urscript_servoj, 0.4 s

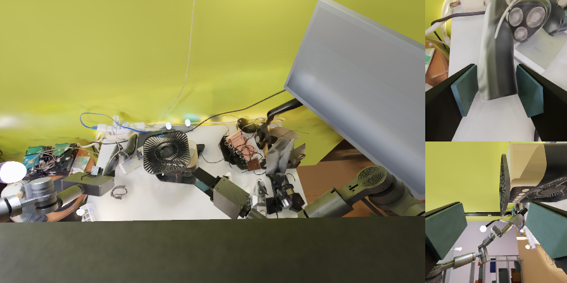R joints 139 -86 -48 84 -67 -73 44, 301 40 264, 61 79 0, -1 0 -100, 70. L joints -90 -47 143 -84 -150 -24 98, 425 457 31, 69 -12 -72, -17 -99 0, 45. Torso joints 15. Base. Camera 75 0 836, 53 0 -85, -1 -100 -1
servoj([2.4276, -1.4977, -0.8338, 1.4655, -1.1651, -1.2688, 0.7662]) # right
rq_move(37) # right
servoj([-1.5628, -0.8255, 2.4887, -1.4734, -2.6137, -0.4227, 1.7077]) # left
rq_move(116) # left
set_torso([0.015])
set_base([0.000, 0.000, 0.0000])

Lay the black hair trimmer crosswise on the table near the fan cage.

servoj([-1.5645, -0.7466, 2.5681, -1.5676, -2.6461, -0.4896, 1.6693]) # left
rq_move(162) # left
set_base([0.000, 0.000, 0.0003])
